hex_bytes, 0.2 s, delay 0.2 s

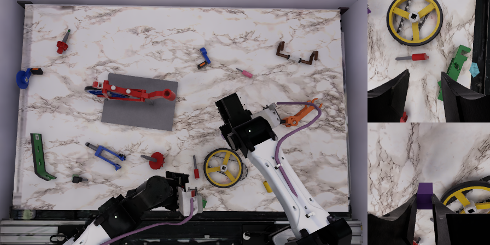R 154 784 31, 20 97 15, 52 3 -85, 22. L 17 742 -121, 81 58 8, 8 3 -100, 43. Camera 853, 1 100 8, 100 -1 0

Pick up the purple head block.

7D97E68187EC82A862FFF800800800800800800852
